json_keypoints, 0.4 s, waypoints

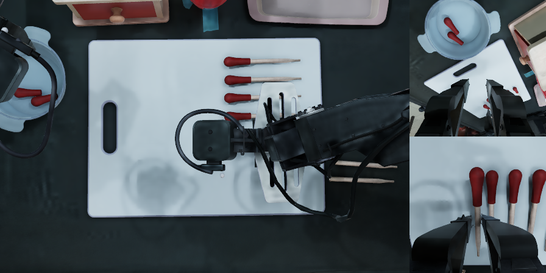R -99 -107 41, -1 9 -100, 100 -2 -1, 5. L 9 207 154, -9 -37 -93, 85 -51 12, 23. Camera -129 -5 714, 7 -2 -100, -2 -100 2
{"right": {"points": [-97.9, -117.9, 160.2, -111.2, -106.3, 40.9, -86.1, -106.8, 40.7]}, "left": {"points": [19.0, 251.2, 265.3, 26.9, 195.8, 157.0, -9.8, 218.1, 151.6]}}

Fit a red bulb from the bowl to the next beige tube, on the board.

{"right": {"points": [-107.3, -116.4, 145.0, -117.6, -109.7, 25.2, -97.6, -109.8, 25.2]}, "left": {"points": [41.4, 237.8, 222.9, 54.5, 232.5, 101.7, 11.4, 242.4, 104.7]}}
